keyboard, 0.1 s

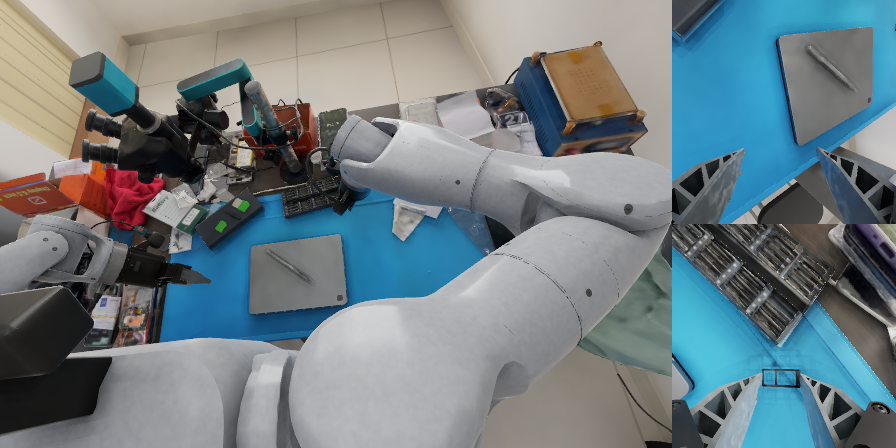R -76 672 333, -20 97 13, 56 1 83, 29. L -406 613 129, 53 85 -7, 84 -53 -12, 59. Camera 709, -16 91 37, 99 17 0

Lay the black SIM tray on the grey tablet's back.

R> x5
